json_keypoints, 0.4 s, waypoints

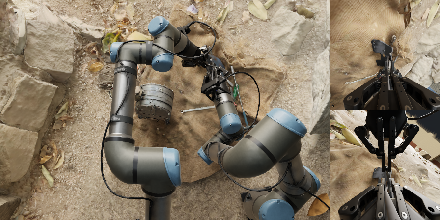R 632 -250 78, 89 -6 -45, 21 -83 52, 22. L 641 -216 120, -40 -56 -73, 21 -83 52, 10. Camera 352 33 1439, 11 -3 -99, -25 -97 0
{"right": {"points": [524.8, -242.5, 131.9, 627.3, -232.2, 66.9, 636.0, -267.2, 88.8]}, "left": {"points": [689.4, -149.0, 207.6, 644.3, -228.1, 128.0, 638.2, -203.5, 112.5]}}

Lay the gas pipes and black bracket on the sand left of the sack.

{"right": {"points": [521.3, -243.8, 132.7, 623.6, -232.7, 67.5, 632.5, -267.5, 89.1]}, "left": {"points": [684.7, -150.1, 206.2, 638.2, -225.4, 124.7, 634.0, -208.9, 114.2]}}
